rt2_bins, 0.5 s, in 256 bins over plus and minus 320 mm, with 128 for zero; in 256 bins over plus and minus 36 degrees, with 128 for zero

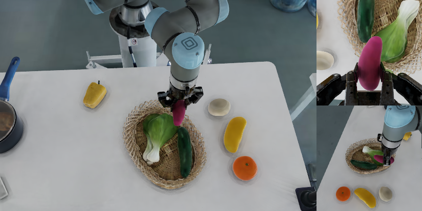R 405 362 124, 0 0 -100, 55 -84 0, 42. Camera 859 481 995, -44 -18 -88, -42 91 2

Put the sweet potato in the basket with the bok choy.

0 166 101 119 128 128 149 250
